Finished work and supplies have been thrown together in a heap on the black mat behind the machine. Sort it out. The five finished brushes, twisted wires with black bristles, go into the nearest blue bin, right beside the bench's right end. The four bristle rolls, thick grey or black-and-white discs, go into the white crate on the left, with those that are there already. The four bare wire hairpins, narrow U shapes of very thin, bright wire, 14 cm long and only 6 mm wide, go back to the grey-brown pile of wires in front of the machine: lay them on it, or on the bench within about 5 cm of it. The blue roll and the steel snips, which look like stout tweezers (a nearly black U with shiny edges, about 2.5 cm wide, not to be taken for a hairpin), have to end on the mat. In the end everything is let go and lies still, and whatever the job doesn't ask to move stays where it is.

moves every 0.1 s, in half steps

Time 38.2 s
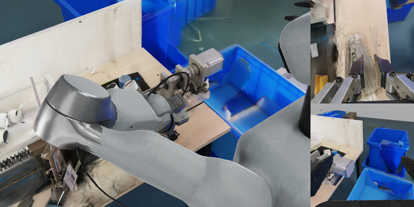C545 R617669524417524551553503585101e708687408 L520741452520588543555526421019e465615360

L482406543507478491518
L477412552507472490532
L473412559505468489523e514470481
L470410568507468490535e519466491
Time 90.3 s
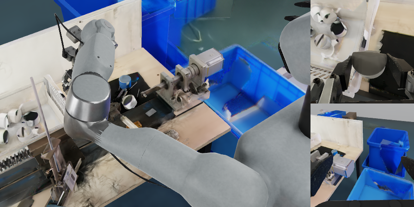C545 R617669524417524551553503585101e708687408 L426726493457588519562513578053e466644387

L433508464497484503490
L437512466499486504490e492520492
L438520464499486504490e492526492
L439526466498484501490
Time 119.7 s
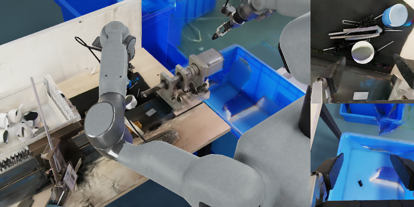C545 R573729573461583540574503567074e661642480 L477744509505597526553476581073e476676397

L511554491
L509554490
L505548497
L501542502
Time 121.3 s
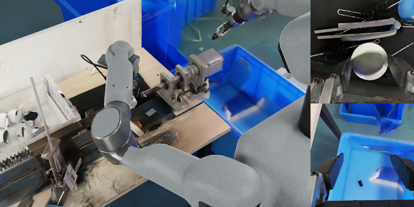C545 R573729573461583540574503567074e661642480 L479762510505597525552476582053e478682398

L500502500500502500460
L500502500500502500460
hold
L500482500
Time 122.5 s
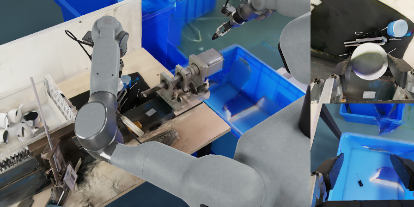C545 R573729573461583540574503567074e661642480 L466733506499596528552477582053e470670392

L491474502
L502496501
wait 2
L477496487499498502490
L452494472498496506490
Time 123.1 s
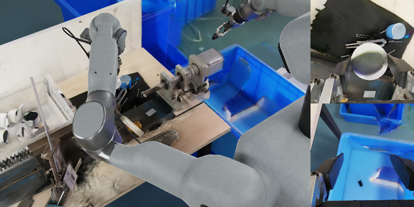C545 R573729573461583540574503567074e661642480 L463731504498596528552477582053e469669391

L435494467497492510490
L435494473497488512490
L438492478495488511490
L435490480495488511490e493472496
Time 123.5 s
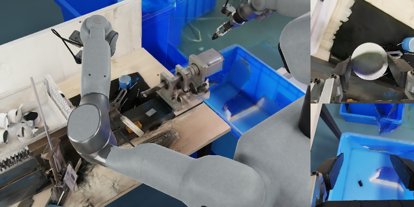C545 R573729573461583540574503567074e661642480 L451731499489596524547484587053e467668388

L429488480497488512490e493470494
L429486480496488513490
L430488482496488513490
L432488483497488512490
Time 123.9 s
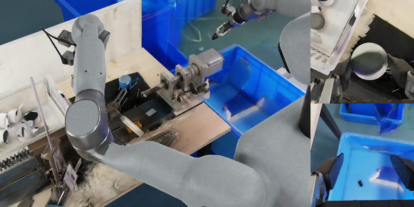C545 R573729573461583540574503567074e661642480 L436729494479596520541490590053e466663388

L433492481495486511490
L433494481495486511490
L435498481497488512490e501478504
L433500479497488512490e501478502
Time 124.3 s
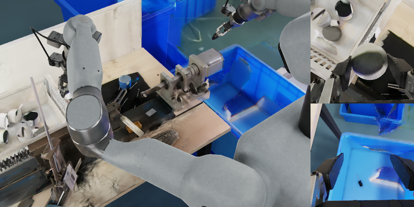C545 R573729573461583540574503567074e661642480 L423729490470594515534496594053e467661389

L430504474494488513490
L432508475494486513490
L440514477497488512490
L441518475497488512490
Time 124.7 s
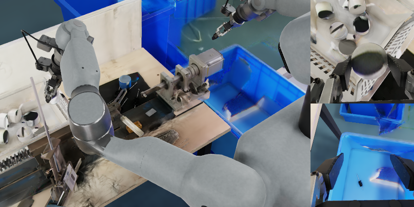C545 R573729573461583540574503567074e661642480 L410731485461592509526502597053e468660390

L440526470495486511490
L444530472495488511490
L447532473494488513490
L446536470494488513490e512504516
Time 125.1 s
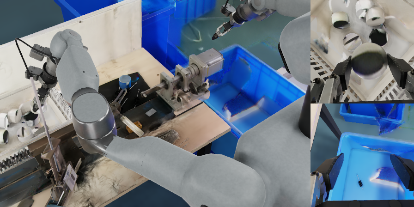C545 R573729573461583540574503567074e661642480 L398737480453588502517507598053e469663392

L452540472496492507490e507504510
L447536466496494505490
L467520478
L476524483
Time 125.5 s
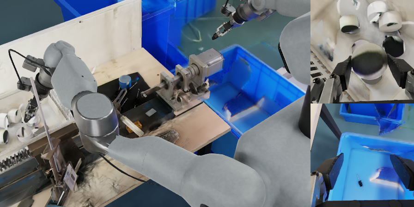C545 R573729573461583540574503567074e661642480 L391743475450587499513509599053e470664394

L476526489
L474530480
L483518487
L490514493
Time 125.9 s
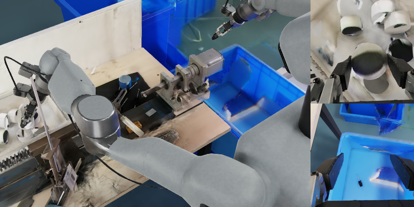C545 R573729573461583540574503567074e661642480 L387748473450587499513509599053e471667394

L491516495
L491518493
L491516493
L493512496
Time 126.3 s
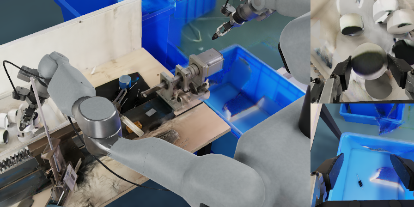C545 R573729573461583540574503567074e661642480 L385751472450587499513509599053e472668395

L493512496
L493512496
L495512496
L497506497
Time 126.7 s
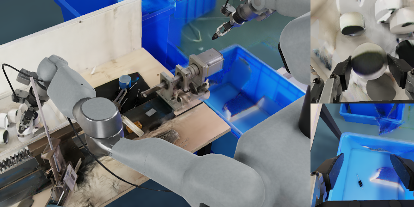C545 R573729573461583540574503567074e661642480 L384754471450587499513509599053e473669396

hold
hold
hold
L498498499500500500514
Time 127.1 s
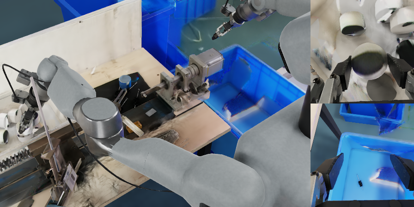C545 R573729573461583540574503567074e661642480 L384754471450587499513509599053e473669396

L498496499500500500514
L499490502500500500512
L499484502
L501440502
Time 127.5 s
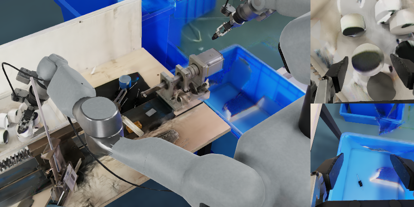C545 R573729573461583540574503567074e661642480 L384751470450587498513510599065e472668395

L505402505
L519394528506510502500
L539412544509520505500
L558428558511528505506
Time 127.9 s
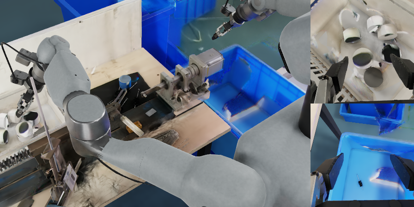C545 R573729573461583540574503567074e661642480 L389733476448586505521507597066e466659387

L568434567513534506506
L573434573512536508508
L574436569512536508505e487460473
L548460543507520504500e494470486
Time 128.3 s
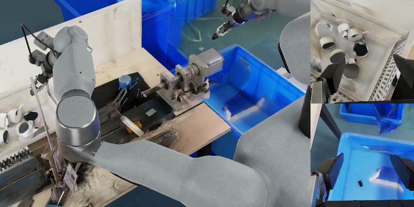C545 R573729573461583540574503567074e661642480 L403720490448582525543500590074e462653380

L514486510
hold
hold
hold
L501500502501502498500e501500498
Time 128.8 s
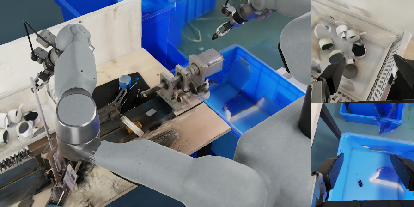C545 R573729573461583540574503567074e661642480 L403719490448582525544501590074e462652380

L502502509502504501500e500498500
L504506522504508501500e503498505
L507508533503512503500e504496509
L511508543505516505500e507496512
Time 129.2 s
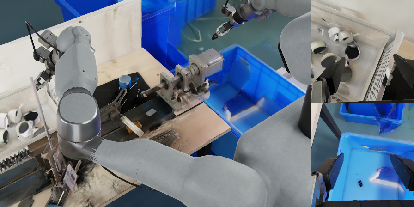C545 R573729573461583540574503567074e661642480 L405721496449580531550498587074e462652381

L513510549505520505500e507494512
L518512553505522505500e508494515
L523514558505526505500e510492517
L531518561505530505500e512490518
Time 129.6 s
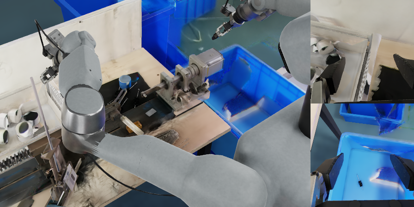C545 R573729573461583540574503567074e661642480 L410724508453577544565496576074e464651385

L534520557505532505500e511490520
L541522555503534505500e513490520
L547524553501536504500e516490523
L555526547499538504500e516490525
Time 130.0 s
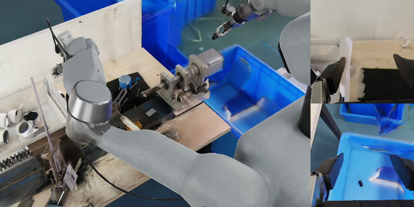C545 R573729573461583540574503567074e661642480 L421729521465574557583496556074e467649389

L558528539498538501500e516490523
L560532530496538501500e518490524
L563532520494540500500e518488524
L566534508490540499500e519488522
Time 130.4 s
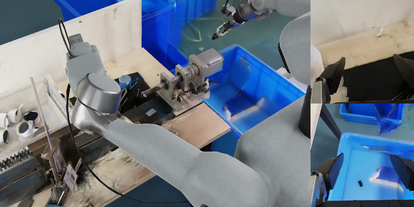C545 R573729573461583540574503567074e661642480 L437736528484576563596497529074e471647394

L561534497488538499500e519490522
L561532490488536499500e519490520
L556532478486534498500e517488519
L554530472485532496500e517488519
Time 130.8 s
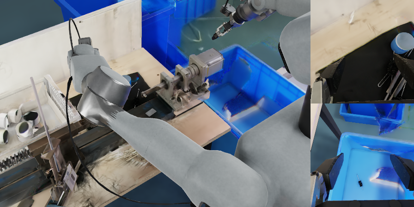C545 R573729573461583540574503567074e661642480 L452743525503582557600495502074e474645399

L547526466485530496500e518490518
L540522461484526498500e517490515
L534518460484524498500e515490515
L530514461485522496500e515492515
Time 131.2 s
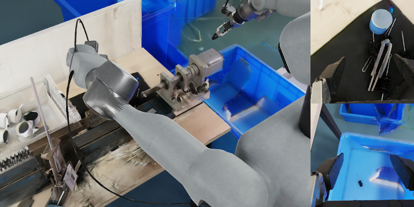C545 R573729573461583540574503567074e661642480 L462748517517587546598490483074e478644402

L521510462487518496500e513494512
L516508467488514499500e510492509
L512504472490510499500e509494507
L510502480492506498500e505496504
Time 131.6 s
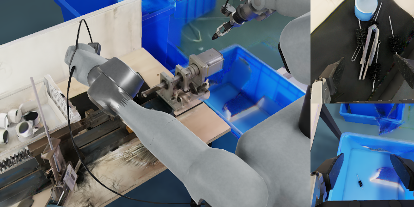C545 R573729573461583540574503567074e661642480 L467750510523590537596486475074e480643404

L504500487496504499500e503498503
L500500494e502498501
hold
hold
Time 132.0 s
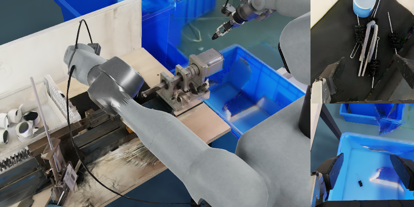C545 R573729573461583540574503567074e661642480 L466750509523590536596486474074e480642404

L504498501
L504498501
hold
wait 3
L500506500501510504463
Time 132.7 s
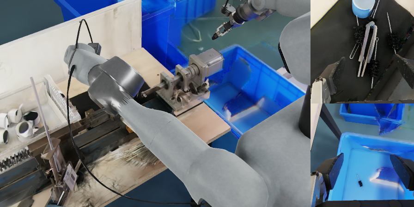C545 R573729573461583540574503567074e661642480 L467750509523590536595486472069e480642404

L500514500504520509463
L498520499504522514473
L497522497504522514491
L499522498505522512500
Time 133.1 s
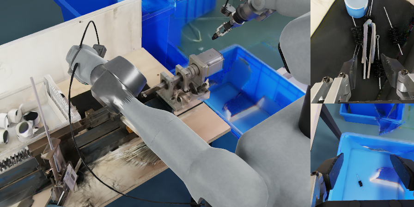C545 R573729573461583540574503567074e661642480 L467753510521591536590496457037e481643405

L499522496505522512500
L502532501502514507500
L507536506e497542503
L506536508e496544501
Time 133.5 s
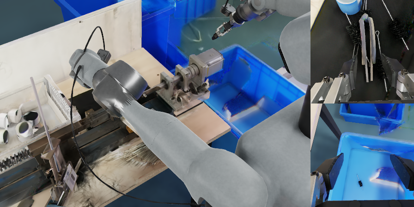C545 R573729573461583540574503567074e661642480 L468759510520591535586501449037e482647406

L505524512
L500520508
L501518504
L503516503
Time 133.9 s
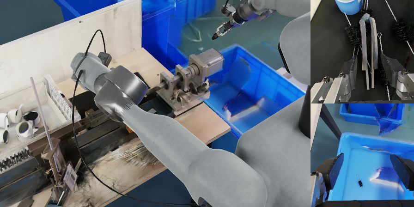C545 R573729573461583540574503567074e661642480 L468762511520591536586500450037e482652407

L501516502
L503516505e496526499
L501512502e495524496
L503506503501498498463
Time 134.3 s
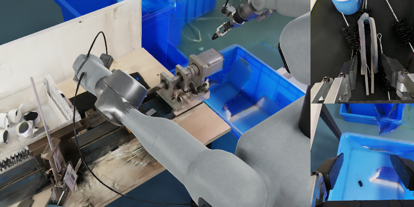C545 R573729573461583540574503567074e661642480 L469764512521591536586500449032e482655407

L498504501500498500463
L496504499500498500474
L496504499500500500474
L499504498500500500474
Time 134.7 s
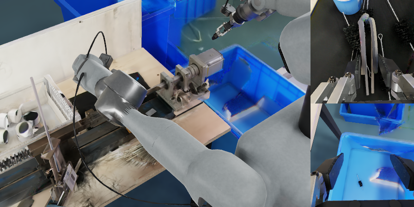C545 R573729573461583540574503567074e661642480 L469764512520591536586500450027e482656407

L498504499
L499504498
L499504498
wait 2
L499488498
L499472498
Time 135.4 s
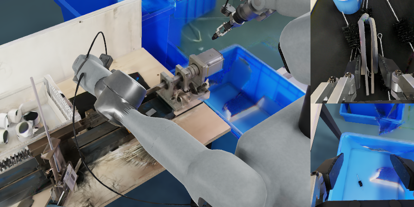C545 R573729573461583540574503567074e661642480 L469764512521591536586500450027e482655407

L499454502
L496442507
L480440496
L462440487
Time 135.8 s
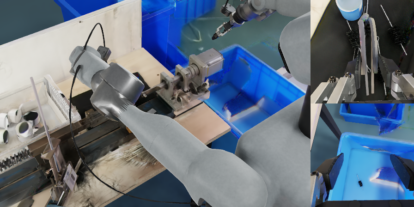C545 R573729573461583540574503567074e661642480 L467755511521591535586500450027e480649405

L467460491
L485480500e492498492
L501494502e495504496
L505494504
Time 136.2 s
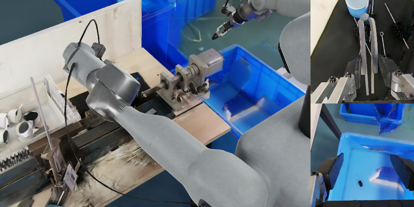C545 R573729573461583540574503567074e661642480 L464751510520591536586501450027e478647403

L503496503
L501496502
L499496502
hold
L477500502498486501490
L453504503495470505490
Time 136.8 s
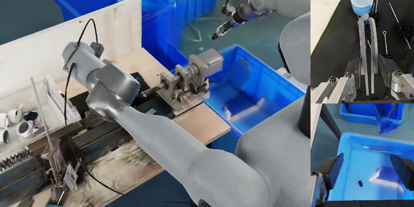C545 R573729573461583540574503567074e661642480 L460751510517592536590501457027e478648403

L444506507496466505490
L446508506496468505490
L451512503495466505490
L459514505495466505490
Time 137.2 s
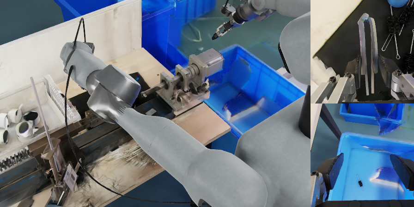C545 R573729573461583540574503567074e661642480 L449753511504594535598503481027e479650404

L469524506497478503490
L476530506499488502490
L479530500500492500490
L487526501
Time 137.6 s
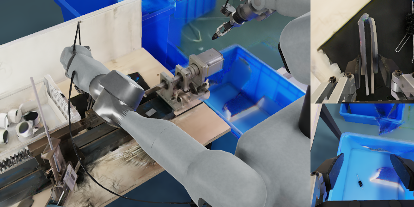C545 R573729573461583540574503567074e661642480 L444758512500594534599504490027e481656406

L496522501
L502520501
L502518501
L499518502
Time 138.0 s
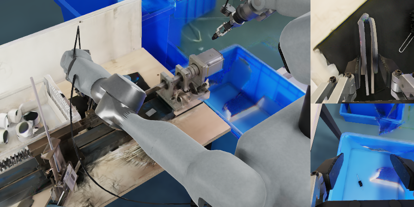C545 R573729573461583540574503567074e661642480 L444762512500594534599504490027e482659407

L499518502
L498516499
L498512499
L500508500
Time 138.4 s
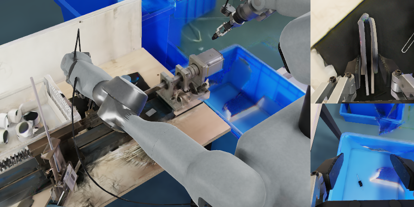C545 R573729573461583540574503567074e661642480 L444764512500594534599503490027e483662407

hold
hold
hold
L500500500499502502514
L500500500499502502512
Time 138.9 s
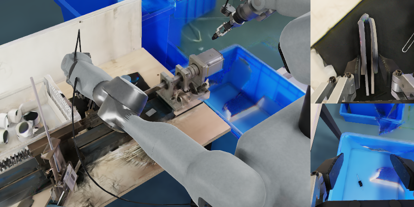C545 R573729573461583540574503567074e661642480 L444765512500594534599504490031e483662407

L502492501500500500509
L499484502
L498438499
L496400499
